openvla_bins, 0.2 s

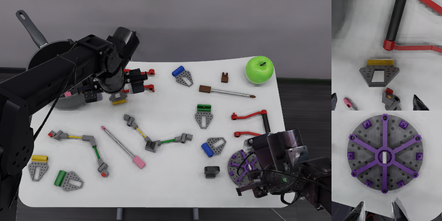R 229 168 772, -10 23 97, 95 -26 16, 27. L -133 -44 856, -5 26 97, 97 -21 10, 72. Camera 841, 2 -42 -91

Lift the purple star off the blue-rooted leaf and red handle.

128 128 128 128 128 128 75 128 129 129 127 128 128 208
